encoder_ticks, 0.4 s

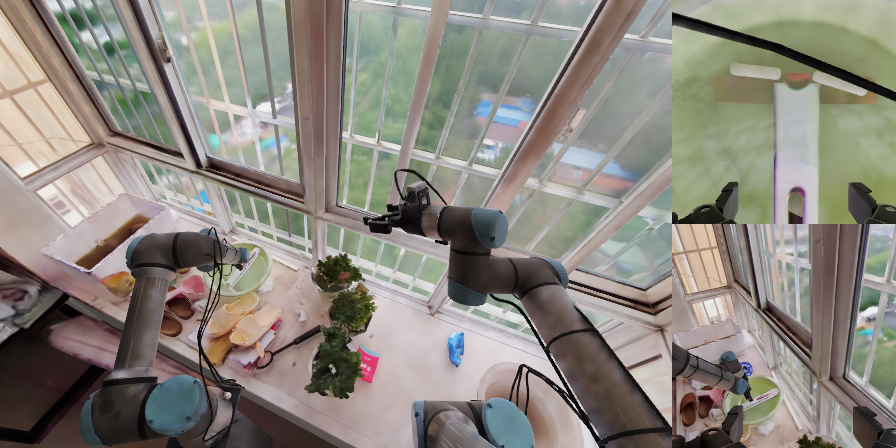R joints 93 -113 121 -147 -54 -201, 434 -68 881, 58 62 -53, 68 -73 -9, 88. L joints 100 -13 70 -152 -103 40, 721 584 123, 12 -20 -97, 51 85 -11, 88. Camera -112 27 1431, 67 2 -74, 6 -100 3
3102,758,3429,375,1434,-236,88,3187,1904,2846,316,879,2502,88

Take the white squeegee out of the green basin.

3112,761,3433,361,1438,-266,88,3188,1908,2846,313,879,2503,88
